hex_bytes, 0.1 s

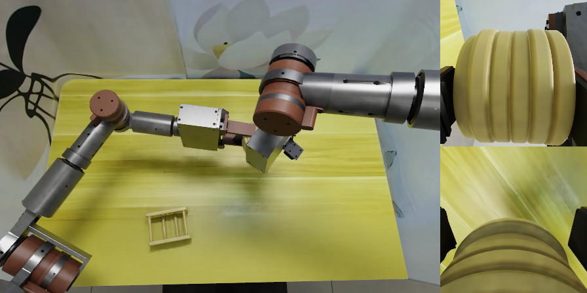R 133 568 176, 12 99 -10, -61 -1 -80, 72. L 75 557 210, 99 0 -12, 0 -100 1, 57. Camera 771, 3 95 31, 100 -3 0

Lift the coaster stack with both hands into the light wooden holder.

8008008008008008000008108108107F78017E944D
